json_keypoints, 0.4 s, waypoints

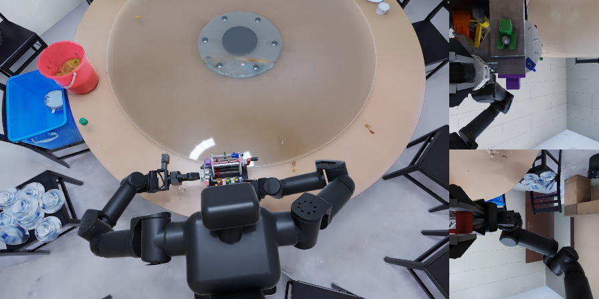R 193 69 197, 13 99 0, 0 0 100, 30. L 264 135 182, 2 -100 1, -1 1 100, 26. Camera 10 4 1258, 33 -1 -94, -9 -100 -2
{"right": {"points": [177.2, -49.8, 197.1, 193.2, 69.2, 172.4, 193.3, 69.1, 222.1]}, "left": {"points": [261.9, 254.6, 180.8, 264.1, 134.8, 204.9, 264.4, 134.4, 158.9]}}

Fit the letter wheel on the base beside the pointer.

{"right": {"points": [184.4, -49.2, 197.5, 200.3, 69.8, 187.9, 200.3, 69.7, 207.9]}, "left": {"points": [261.9, 254.6, 180.8, 264.2, 134.7, 191.9, 264.3, 134.5, 171.9]}}
